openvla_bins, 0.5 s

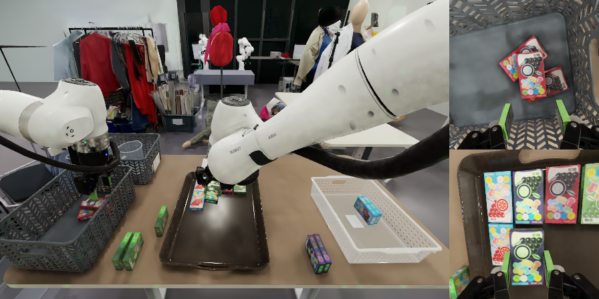R -41 142 685, -20 74 64, 98 21 7, 45. L -400 131 641, -18 84 51, 14 -50 86, 58. Camera 532, 0 -86 -51

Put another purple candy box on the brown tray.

130 147 134 129 128 127 133 103 149 139 129 128 128 192
